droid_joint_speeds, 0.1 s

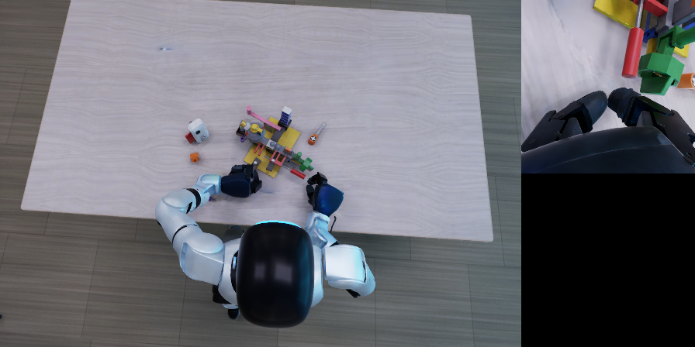R joints 1 -27 43 -15 -28 46 -56, 225 -126 31, 49 34 -80, 87 -24 43, 0, tips -14 87 123, -12 93 121, -51 51 54. L joints -49 45 -98 31 83 36 68, 267 65 27, 77 -38 -52, -44 -90 0, 18, tips 1 69 126, 2 95 130, 43 43 56. Camera 31 27 996, 23 1 -97, 3 -100 0

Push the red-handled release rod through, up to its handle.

[0.00, 0.00, 0.00, 0.00, 0.00, 0.00, 0.00, 1.00, 0.000, 0.000, 0.000, 0.000, 0.000, 0.000, 0.000, 0.000, 0.000, 0.00, -0.01, -0.02, 0.02, 0.01, -0.01, 0.02, 1.00, 0.000, 0.000, 0.000, 0.000, 0.000, 0.000, 0.000, 0.000, 0.000]
